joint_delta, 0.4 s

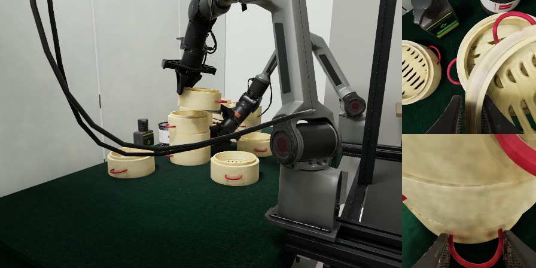R joints 18 125 -59 -76 -36 38, 389 -45 28, 31 71 -63, 91 -42 -2, 42. L joints -32 108 -98 8 61 -5, 406 78 227, 41 -9 -91, -45 -89 -12, 14. Camera -106 773 289, 53 -82 -22, -84 -54 0

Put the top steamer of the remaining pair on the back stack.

R500500500500500500458 L495497512509479496486
